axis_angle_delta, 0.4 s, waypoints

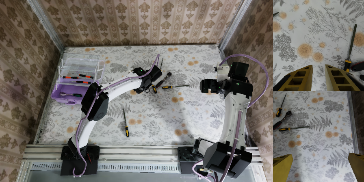R 281 -370 226, 57 -1 -82, 0 -100 1, 93. L 365 -3 82, 42 17 -89, 56 -82 11, 18. Camera -150 -38 954, 48 5 -87, 2 -100 -5

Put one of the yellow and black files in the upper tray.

right position: 0.0 0.0 0.0; rotation: -0.59 0.54 0.60 0.1; gripper: 9.3
left position: 0.1 -9.9 -1.2; rotation: 0.60 -0.43 -0.68 19.9; gripper: 1.7
